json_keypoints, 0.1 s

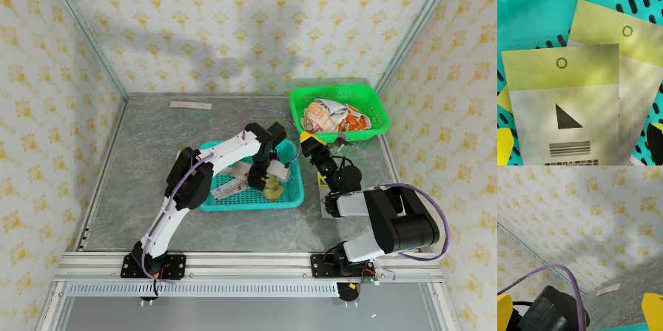R 353 -191 224, 85 47 26, 48 -44 -76, 93. L 304 -61 39, -9 -16 -98, -93 37 2, 89. Camera -112 3 855, 50 -1 -87, 0 -100 0
{"right": {"points": [252.0, -246.9, 193.4, 326.7, -166.1, 267.4, 380.2, -215.3, 181.3]}, "left": {"points": [315.0, -41.5, 156.4, 253.6, -41.1, 39.7, 355.3, -81.4, 37.3]}}

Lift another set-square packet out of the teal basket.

{"right": {"points": [252.0, -246.9, 193.2, 326.6, -166.1, 267.4, 380.3, -215.4, 181.3]}, "left": {"points": [317.9, -41.2, 148.0, 261.1, -40.1, 29.2, 362.5, -78.2, 29.8]}}
